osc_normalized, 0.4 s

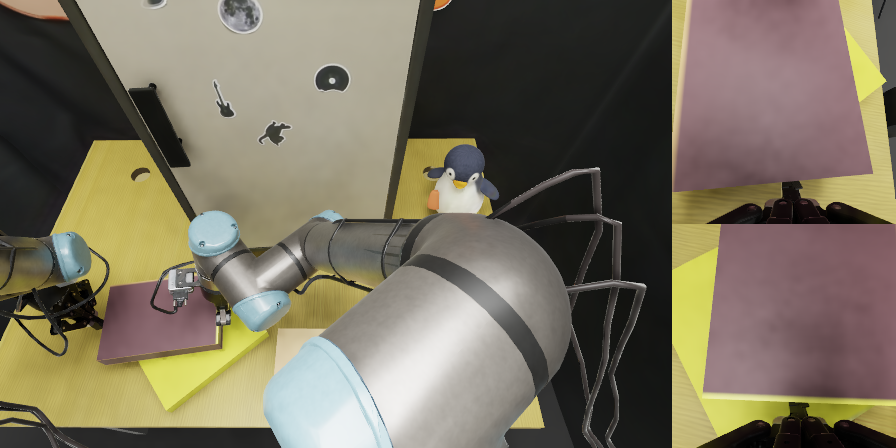R 375 247 84, -4 18 -98, 98 18 0, 0. L 340 513 84, -20 -33 -92, -97 -8 24, 0. Camera 79 -6 902, 53 2 -85, 1 -100 -1

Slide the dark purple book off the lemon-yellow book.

[-0.010, 0.080, -0.002, -0.003, 0.003, -0.103, 1.00, 0.099, 0.088, -0.002, 0.000, -0.001, -0.106, 1.00]
